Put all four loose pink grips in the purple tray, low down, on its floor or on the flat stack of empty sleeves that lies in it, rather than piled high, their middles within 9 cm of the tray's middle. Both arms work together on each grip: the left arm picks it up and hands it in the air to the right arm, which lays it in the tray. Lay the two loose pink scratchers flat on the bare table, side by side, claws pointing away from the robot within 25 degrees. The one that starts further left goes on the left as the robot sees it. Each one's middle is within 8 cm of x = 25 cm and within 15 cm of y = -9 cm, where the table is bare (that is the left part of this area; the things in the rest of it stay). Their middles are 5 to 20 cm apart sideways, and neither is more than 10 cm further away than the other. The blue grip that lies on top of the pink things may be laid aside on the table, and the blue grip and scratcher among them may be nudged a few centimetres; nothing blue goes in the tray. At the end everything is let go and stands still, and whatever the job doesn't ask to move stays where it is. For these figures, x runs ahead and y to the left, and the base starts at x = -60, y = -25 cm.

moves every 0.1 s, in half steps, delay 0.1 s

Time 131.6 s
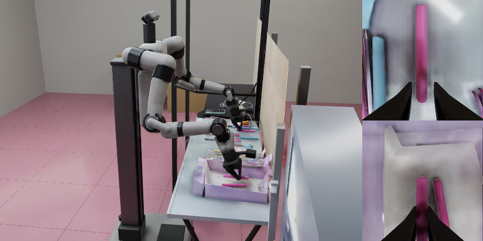C521 R559697599538592492476502403012e468642625 L587707768530595494482500402025e500626776

R500514498 L506506499
R500514498 L504504498
R500508498
R500506498
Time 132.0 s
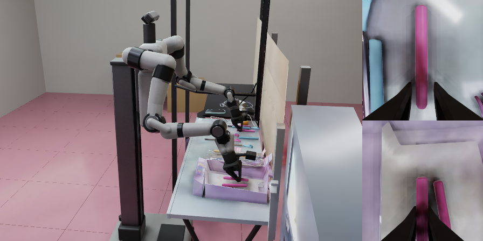C521 R559700599538592492476502403012e468642625 L588709768530595494482500402025e501626775

R500502498500500500514 L500500500500500500495
R500502498500500500508 L500500500500500500495
R500502496 L500498500500500500492
R500502496 L502498500500500500492
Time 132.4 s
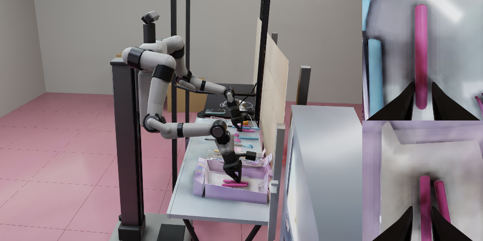C521 R559700599538592492476502403021e468642625 L588709768530595494482500402019e501626775

L500498500500500500492
L500498500500500500495
L498500500500500502495
L498500502500500502495
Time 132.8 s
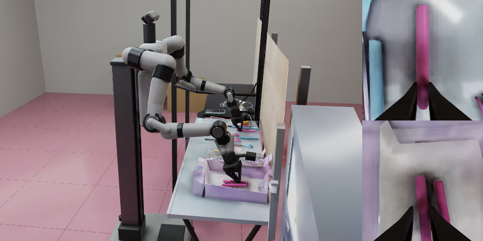C521 R559700599538592492476502403020e468642625 L588709768530595494482500402013e501626775

L500500500500500500495
L500500500500500500506
hold
hold
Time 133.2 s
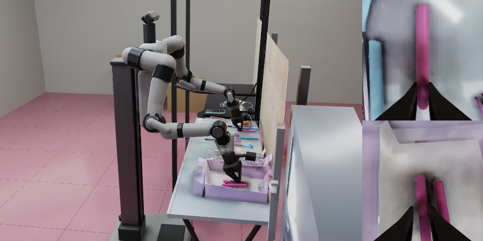C521 R559700599538592492476502403020e467642626 L588709768530595494482500402012e501626775

hold
R500468500498500496500 L500480500
R500436498497500490500 L500462500
R502406504496500484500 L499430494
R501396506496502482500 L498408502
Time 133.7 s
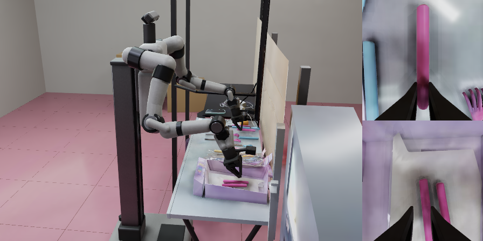C521 R560692600543590491477501403020e466643626 L588704766529595492481498402013e500626775

R506420536508500485500 L491428477492498499500
R512446553521498490500 L483460452480500498500
R506476538517498494500 L478492464484500502500
R509482531515498494506 L477500460486500504500
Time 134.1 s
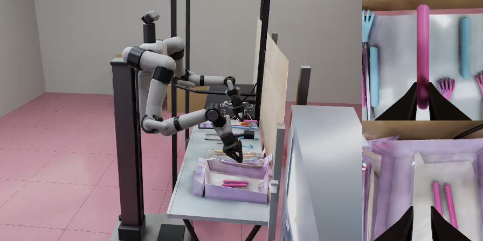C521 R561679606550587496478509403020e465645629 L587691760531594485481491402013e497627777

R515482543521498494506 L484488443482500500500
R520480554528496495500 L484484425476500499500e479536472
R522482556525496493500 L480492428476500499500e476538468
R523484560525496493500 L478494428476500499500
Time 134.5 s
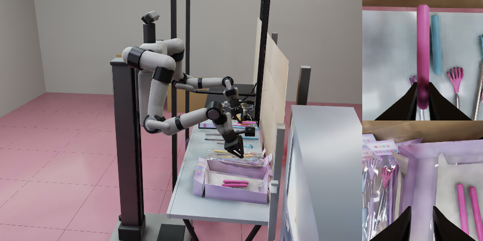C521 R565676615553584510481523405025e468646633 L584689749531591473481478404013e494632774

R519490566528496495500 L476492424474502501500
R518492568528494495506 L480488426474500501500
R518490572525492493506 L482486428476500499500
R519492576525492493500 L480488428476500499500
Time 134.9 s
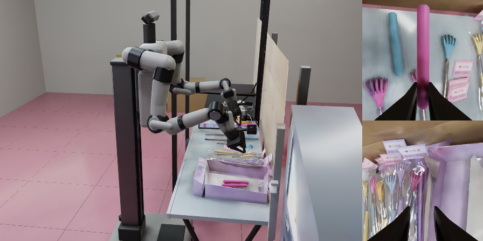C521 R568675626556579525485539409029e471647638 L580688733532585457480462410013e490638768

R517492577525492493500 L480490430476500499500
R515494577525492493500 L480488432478500498500
R515492579525490493500 L482486430478500498500
R511496577525490493500e495502511 L484486427476500499500
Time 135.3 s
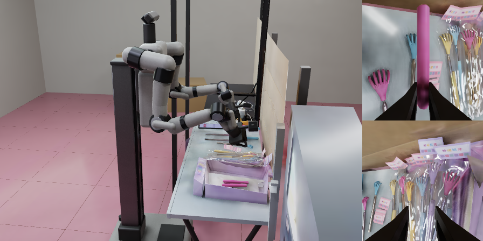C521 R572673641558571540492553416030e473648643 L576686719532576444479448417013e486643762

R513496577523492493500e493502507 L482488428476500499500
R510500571519492494500 L482486428476500499500
R503500542512496497500 L489488453484500500500
R503498544514496496500 L489488453482500500500
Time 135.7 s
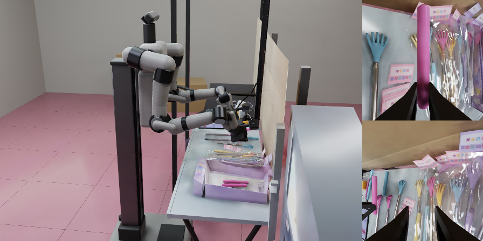C521 R575673656558562553500565424030e473649645 L573684706532567433478437426013e482646757

R509494559519494494500 L487486441478500498500
R510492571521490494500 L480484432476502499500
R505496548516494496500 L485488451484502500500
R506494538514496496500 L492488465488500497500
